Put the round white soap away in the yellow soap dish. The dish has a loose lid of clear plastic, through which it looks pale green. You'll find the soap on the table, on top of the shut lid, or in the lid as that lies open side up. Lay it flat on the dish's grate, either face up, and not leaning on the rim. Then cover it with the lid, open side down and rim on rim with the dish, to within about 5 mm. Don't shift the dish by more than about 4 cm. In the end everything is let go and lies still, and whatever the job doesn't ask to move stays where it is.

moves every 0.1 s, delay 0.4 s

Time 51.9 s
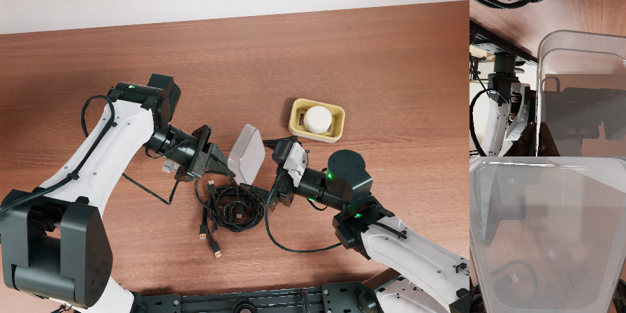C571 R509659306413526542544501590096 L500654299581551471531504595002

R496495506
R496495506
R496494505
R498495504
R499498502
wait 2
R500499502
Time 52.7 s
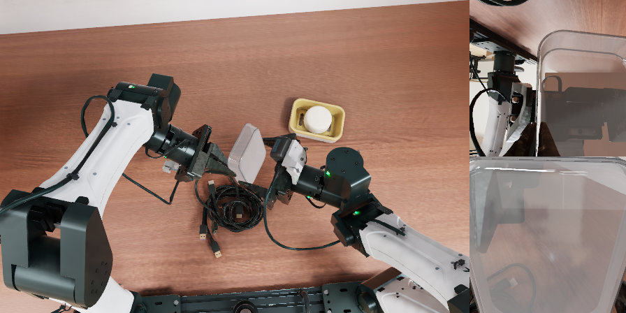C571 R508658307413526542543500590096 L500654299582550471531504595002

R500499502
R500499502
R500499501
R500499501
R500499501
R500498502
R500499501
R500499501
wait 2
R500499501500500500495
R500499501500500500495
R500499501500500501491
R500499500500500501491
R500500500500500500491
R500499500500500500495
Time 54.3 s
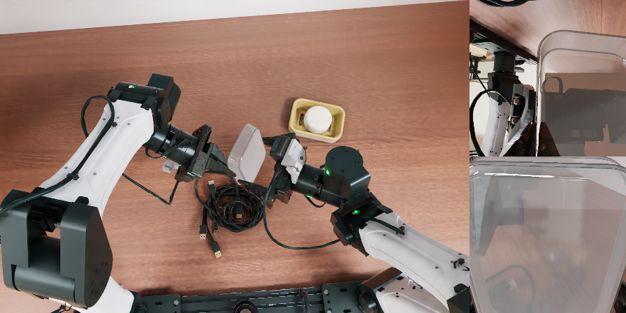C571 R508658308413526542543500590092 L500654299581550471531504595002

R500499500500500500495
R500499500500500500495 L501500500500500500528
R500499500500500500506 L500500500500500500528
L500500500500500500515
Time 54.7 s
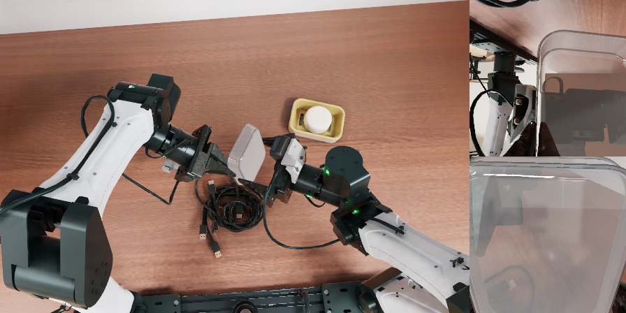C571 R508658308413526542543500590090 L500654299581551471531504595002

hold
hold
hold
R504497499 L494499503
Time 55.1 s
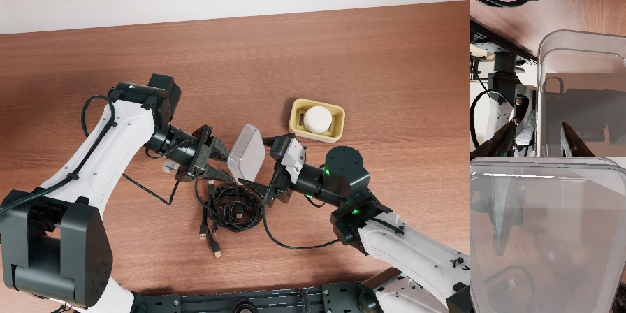C571 R508658308413526542543500590090 L500654299581551471531504595028

R507496498 L488498505
R518493500501502498500 L475495511
R526491502502503495500 L463495519
R536493515504506486500 L466501521503500500500
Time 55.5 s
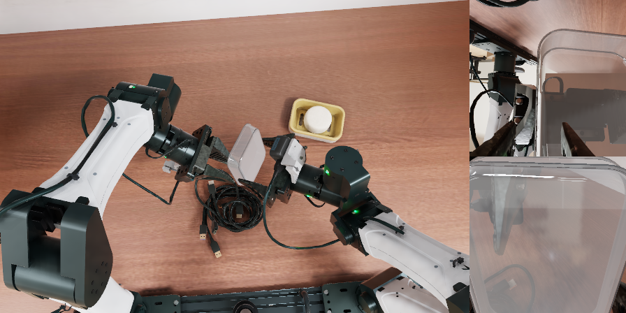C571 R508658308413527542543501590090 L500654299581551471531504595028

R539493527506507478500 L474507517504502500500
R542494541508507470500 L486508511503502501500
R545497550509507464500 L491507508
R548503556507503459500 L494507506
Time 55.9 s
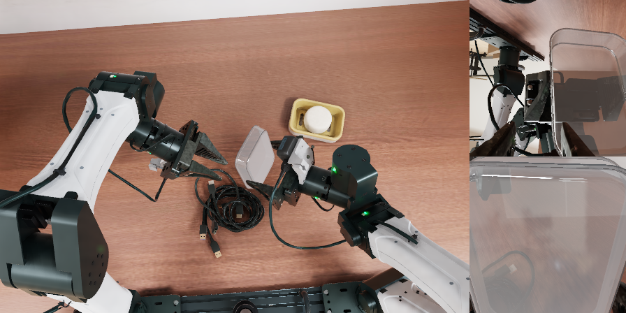C571 R515660307418537543548505588090 L491649301582550471530506595028

R551511556503500456500 L495507506
R551512555500496456500 L495507506
R551511553498493458500 L495506506
R551513550495490461500 L495506506
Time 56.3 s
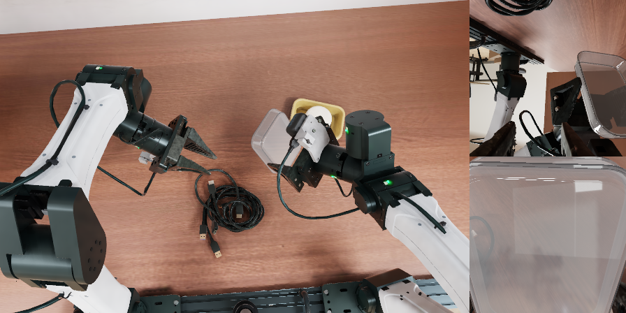C571 R527660319438564545553493584090 L489650302581551471532502595028

R551515548492487462500 L495506506
R544522538490488469500 L495506506
R537528530490489476500 L495506506
R527532515490492484500 L496506505
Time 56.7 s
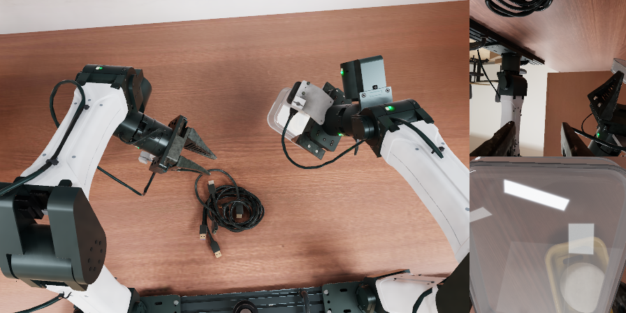C571 R540663334468588534542482589090 L489650302581551471533502595028

R520534507491495490500 L498505503
R514527501493497494500 L499502501
R511521500495498496500
R510512500497499498500
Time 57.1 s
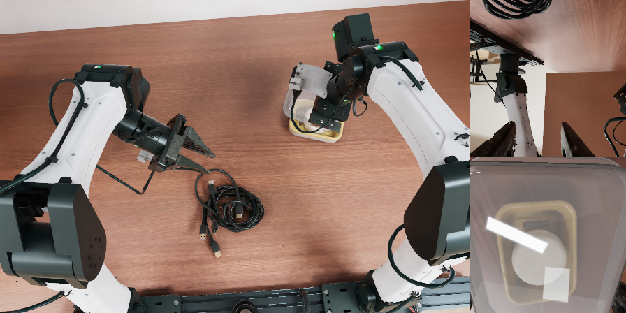C571 R550670345489597519528484595090 L488651303581551471532503595028

R509508500
R509507500
R509507500
R509507499
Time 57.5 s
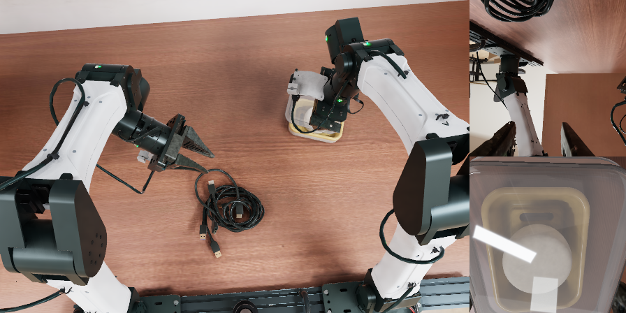C571 R551677344492599514525489596090 L488651303581551471532503595028

R509507499
R509507499
R509507499
R509507499
R507506499
R504505499
R502503499
hold
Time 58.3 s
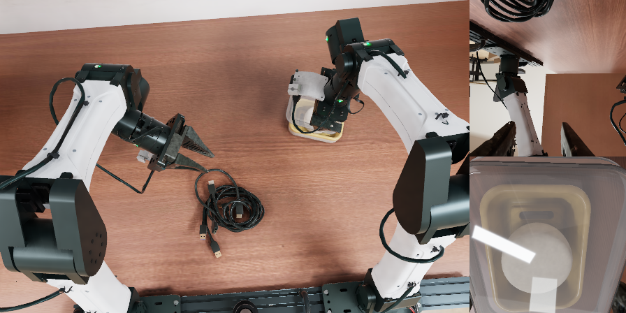C571 R552677345492599513525489596090 L488651304581551471531504595028

hold
hold
hold
hold
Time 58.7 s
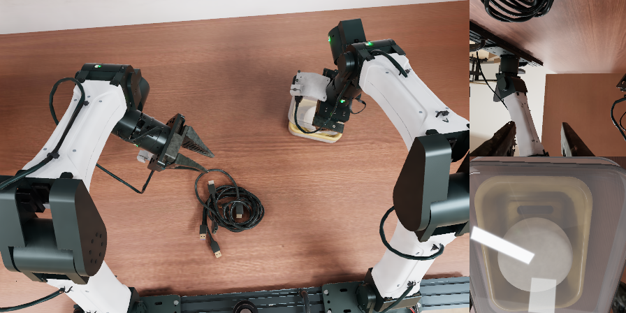C571 R553678345493599512524490596090 L488651304581551471531504595028

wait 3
R500504499
R501507498498500500500
R502509497
R502511497497499501500
R502510497497499501500
R501510497
R500510497
R499510496498499501500
R499511495497499501500
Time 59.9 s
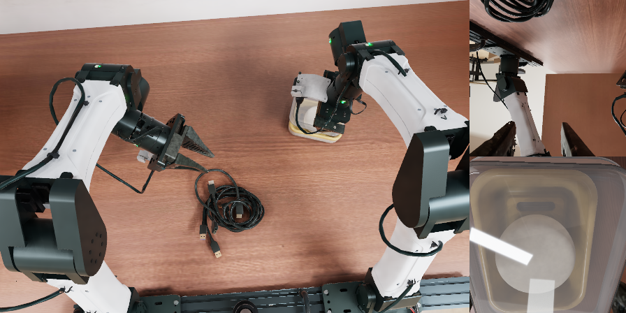C571 R554680344493599510524492597090 L488651304581551471531504595028

R499510495497500500500
R499510495497500500500
R499510495497500501500
R499510495497500501500
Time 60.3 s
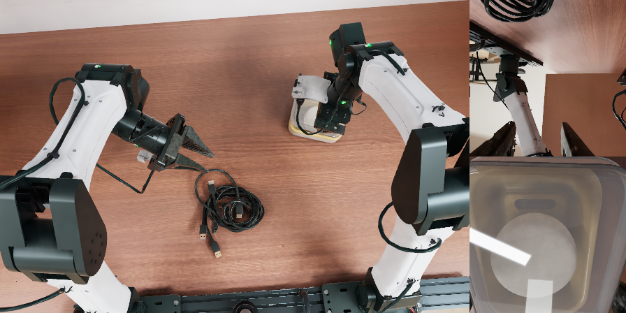C571 R554682344493599510524492597090 L488651304581551471531504595028

R499510495497500500500
R499510495497500500500
R499510495497500501500
R499510495497500501500
R499510495497500501500
R499510495497500501500
R499510495497500501500
R499505496498500501500
R498499497499500501500
R498492498501499501500
R497484500503499501500
R497487500
R496489500502499500500
R497492500501499500500
R497495500500499500500
R497496500
R496496502
R496496502
R496496502
R497496502
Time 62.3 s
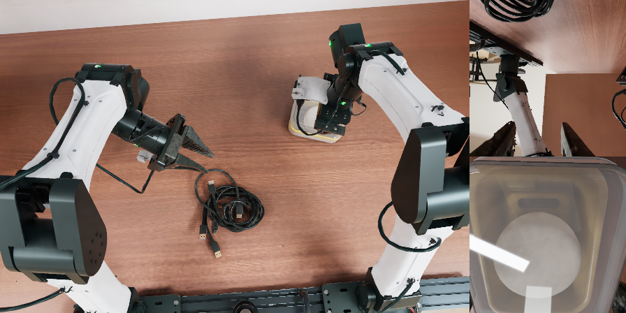C571 R555682344494599508524493597090 L488651304581551471531504595028

R497496502
R496496502
R496496502
R496496502
R497496502
R497496502
R498496502
R497496502
R497496502
R498496502
R498496502
R498496502
R498496502
R498496502
R499496502
R499497502
R499497501
R499498501
R499498501
R499498501
R499498501
R499501500499500500500
R499504499
R499505500
R499507498498500500500
R500509497
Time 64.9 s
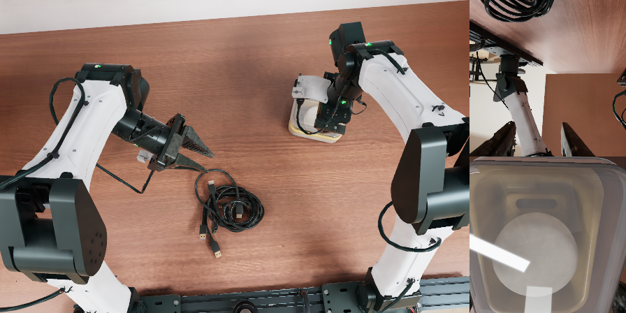C571 R554681344494599509524493597090 L488651304581551471531504595028

R500510498497500500500
R500509497
R500509497
R500509497
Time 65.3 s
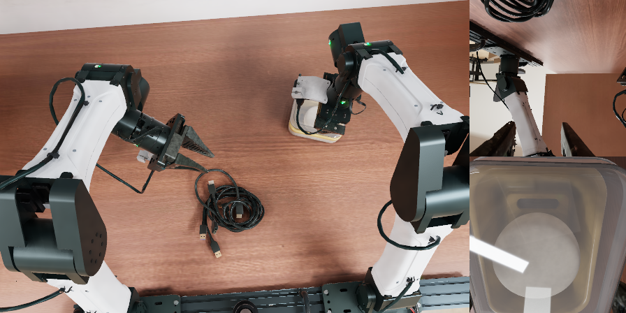C571 R555682344494600508524494597090 L488651304581551471531504595028

R500509497
R499509497
R500509497
R500509497
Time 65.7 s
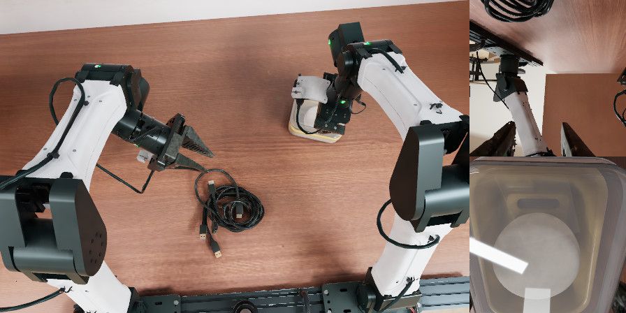C571 R555682344494600507524495597090 L488651304581551471531504595028

R500509497
R500509497
R500509497
R499504497499500500500
R499499498501500500500
R498491499503500501500
R498483500506500502500
R497486500505500502500
R497488499505500502500
R497492497503500502500
R497495496502500502500
R497496496
R497496496
R497496496
R497496496
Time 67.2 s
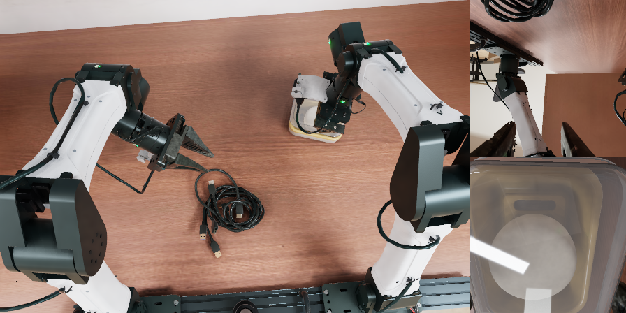C571 R554682345494599508524493597090 L488651304581551471531504595028

R497496496
R498496496
R498497496
R498497497
R498497497
R498497497
R498497497
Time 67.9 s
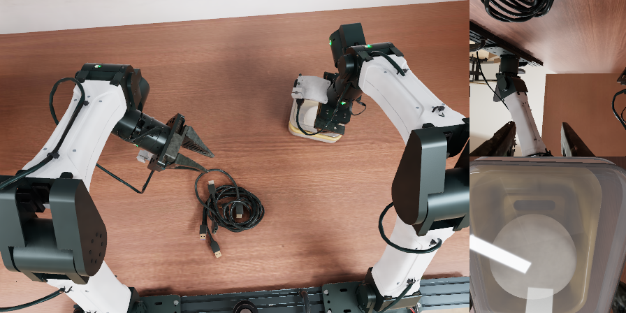C571 R554682345493599510524492597090 L488651304581551471531504595028

R498497497
R498497497
R498497498
R499497499
R499497500
R500498500
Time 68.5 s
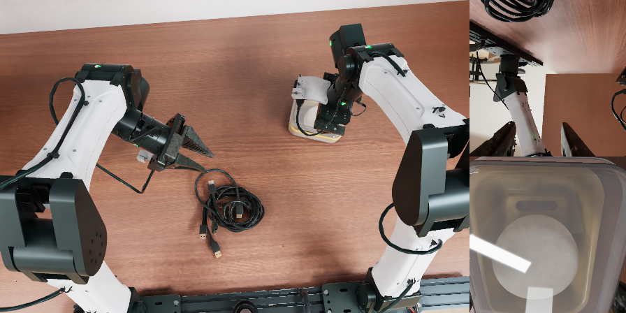C571 R554682344492599510523492597090 L488651304581551471531504595028

R500498500
R500498500
R500498501
R500498501
R500498501
R500498501
R500498501
R500498501
R500498501
R500501500499500499500
R500504500
R501503501
R502506501498501499500
R502509500497501499500
R502511500497501499500
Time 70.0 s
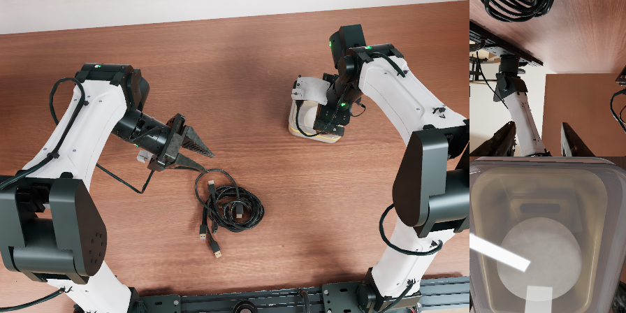C571 R553682344492599510523493597090 L488651304581551471531504595028

R502511501497501499500
R502511501497501499500
R502511501497501499500
R502511501497501499500
R502511501497501499500
R502510501497501499500
R502510500
R502509499
R502509499
R502509499
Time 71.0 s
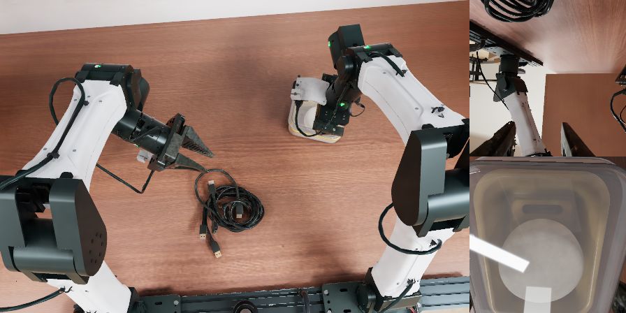C571 R553682343492599508523494597090 L488651304581551471531504595028

R502504500499500499500
R502499500500500499500
R503489502503501499500
R503480504505501498500
R503482503504502497500
R504485503503502496500
R503487506504501497500
R503490507504501497500
R503493507503501497500
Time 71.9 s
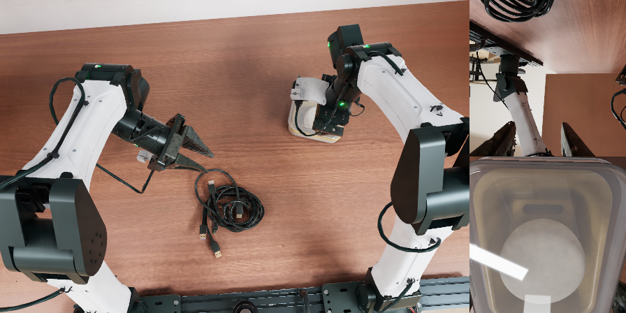C571 R553682342492599506524496597090 L488651304581551471531504595028

R503492507503500498500
R503492507503500498500
R503494506503500498500
R503494506503500498500
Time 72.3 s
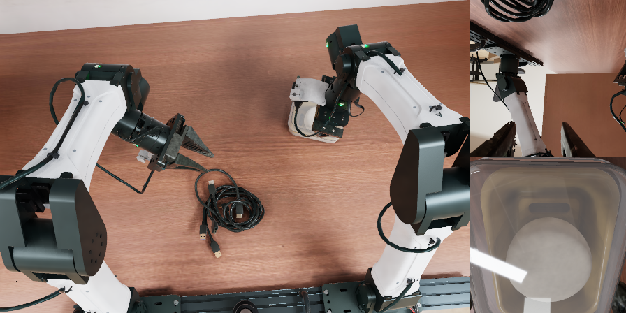C571 R553682342493600506525496597090 L488651304581551471531504595028

R503494506503500498500
R503494506503500498500
R503494506503500498500
R503494506503500498500
R503494505503500498500
R502495504
R502496502
R501496501
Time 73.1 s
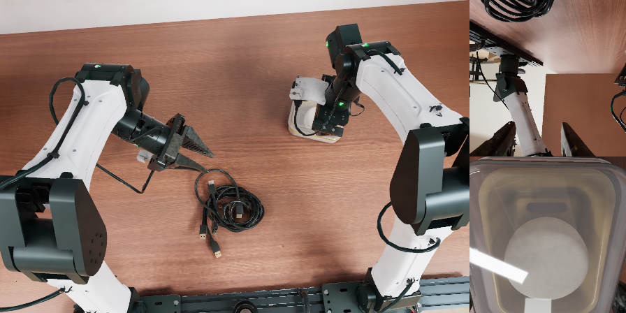C571 R553681343494600507525495597090 L488651304581551471531504595028

R501496501
R500496501
R500496501
R500496501
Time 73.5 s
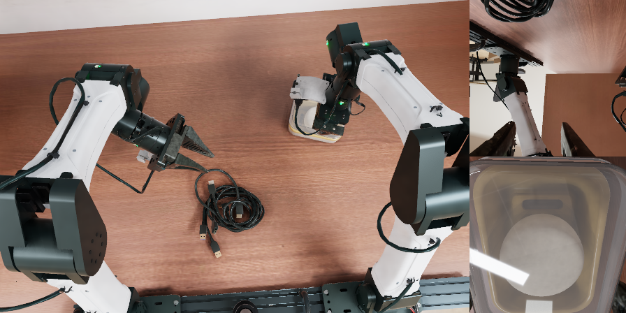C571 R554681343495600507525494597090 L488651304581551471531504595028

R500496501
R500496501
R500496501
R500497501
R500496501
R500497501
R500497501
R500497501
R500497501
R500500500500500500500
R500503500499500500500
R500503500
R500505499
R500508499497500500500
R500510498497500500500
R500510499497500500500
R501511498497500500500
R500511498497500500500
R500511498497500500500
R501511498497500500500
R500511498497500500500
R501511498497500500500
R501511497497500500500
R500511498497500500500
R500511498497500500500
R501511498497500500500
R500511498497500500500
R500511498497500500500
R501511498497500500500
R500511498497500500500
R501511498497500500500
R501511498497500500500
R500511498497500500500
R500511498497500500500
R500511498497500500500
R500511498497500500500
R501511498497500500500
R500509498
R500505499
R500503499
R501503499
R501503499499500500514
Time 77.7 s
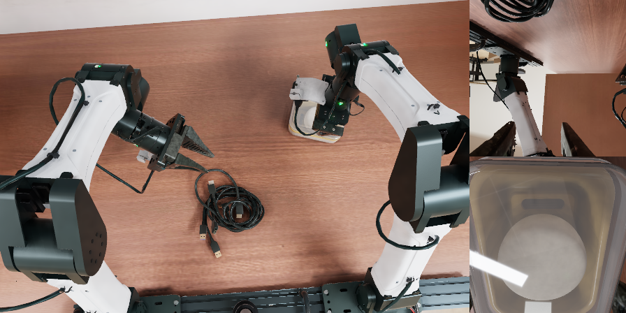C571 R554683343496600506525496597090 L488651304581551471531504595028

R501504499499500500506
R500503499
R500503499
R500503499
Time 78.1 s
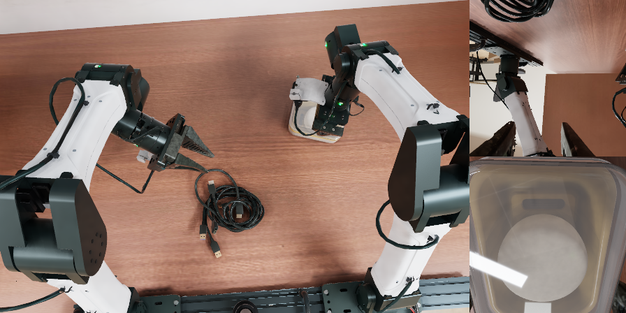C571 R554683343496600506525496597092 L488651304581551471531504595028

R500503499
R500496500501500500500
R500489502503500500500
R499472504507500501500
R499455506512500502500
R498439507517500503500
R498429507520500503500
R499440503517500503500
R499456501512500502500
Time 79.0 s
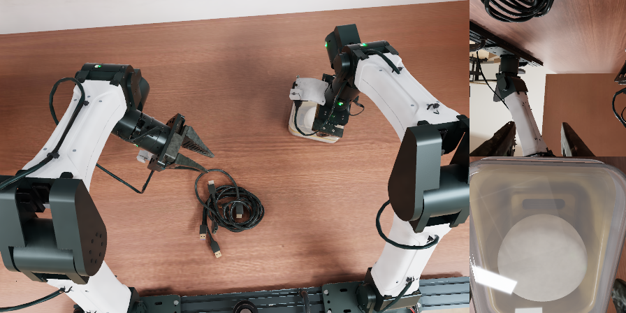C571 R554681343495600508525494597095 L488651304581551471531504595028

R500474499507500501500
R500483499504500501500
R500485499504500501500
R500485499504500501500
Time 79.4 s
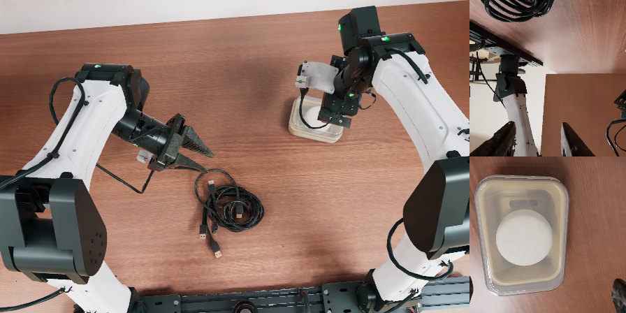C571 R554664345493597524525478594095 L488651304581551471531504595028

R500485499504500501500
R500485499504500501500
R500485499504500500500
R500488499503500500500
R501493499
R500497499
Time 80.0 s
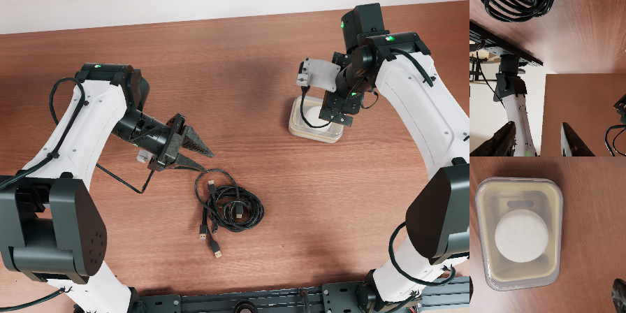C571 R554663345493597525525477594095 L488651304581551471531504595028

R500497499
R500497499
R500497499
R500497499
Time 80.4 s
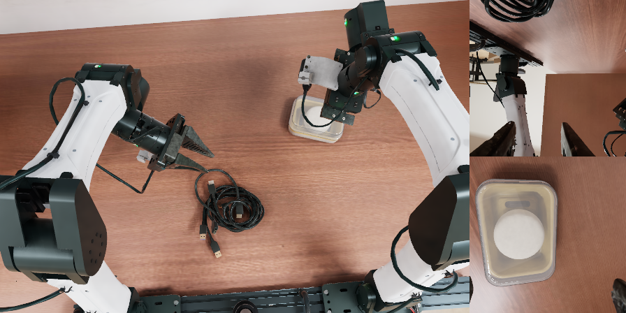C571 R554661345492596527525475594095 L488651304581551471531504595028

R500497500
R500497500
R500497501
R500498501
R500498500
R500498500
R500498500
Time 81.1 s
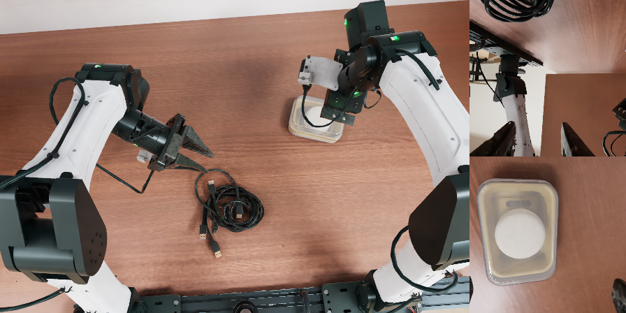C571 R554661345492596527525476594095 L488651304581551471531504595028

R500498500
R500498500
hold
hold
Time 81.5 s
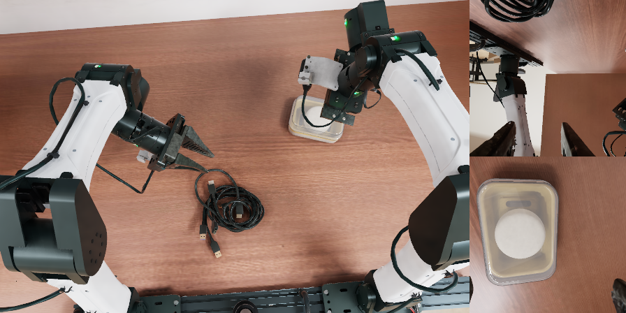C571 R554660345492596527525476594095 L488651304581551471531504595028

hold
hold
hold
hold
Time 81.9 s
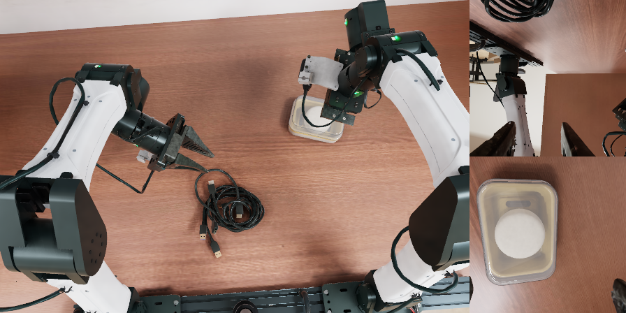C571 R554660345492596527525475594095 L488651304581551471531504595028

hold
hold
hold
hold
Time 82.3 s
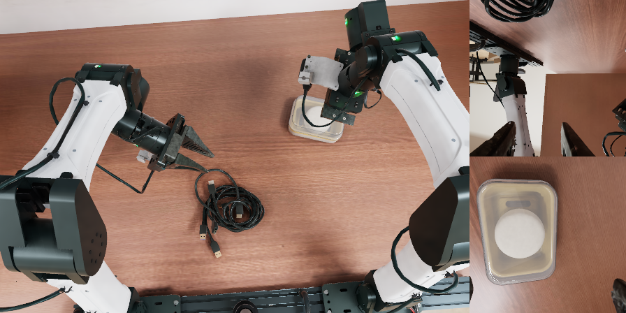C571 R554660345492596528525475594095 L488651304581551471531504595028

done
